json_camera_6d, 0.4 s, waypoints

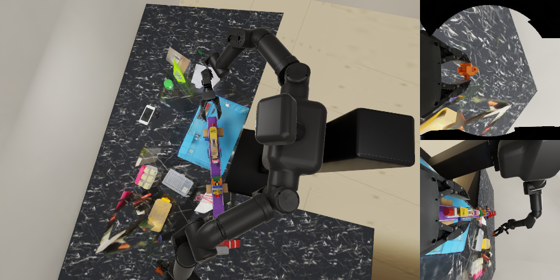R 7 -111 1135, 15 99 -3, -99 15 8, 65. L -255 675 1089, -52 30 80, -55 -84 -4, 53. Camera 1259, 0 -19 -98
{"right": {"position": [0.007, -0.111, 1.135], "rotation": [-0.080, -0.015, -0.997, -0.986, 0.147, 0.077], "gripper": 0.065}, "left": {"position": [-0.255, 0.675, 1.089], "rotation": [-0.655, 0.458, -0.600, -0.548, -0.836, -0.040], "gripper": 0.053}}

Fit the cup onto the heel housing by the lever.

{"right": {"position": [-0.014, -0.075, 1.008], "rotation": [-0.198, 0.149, -0.969, -0.916, 0.324, 0.237], "gripper": 0.067}, "left": {"position": [-0.208, 0.552, 1.072], "rotation": [-0.785, 0.488, -0.382, -0.501, -0.863, -0.073], "gripper": 0.046}}
